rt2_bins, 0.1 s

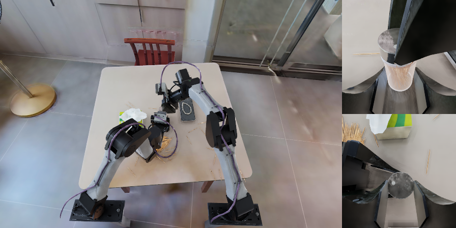R 467 32 87, -7 82 -57, 100 9 0, 40. L 459 33 27, 99 -14 1, -14 -99 -1, 41. Camera -101 -18 869, 57 1 -82, 2 -100 1

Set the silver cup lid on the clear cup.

0 128 128 130 128 127 128 86 128 128 128 128 128 128 159
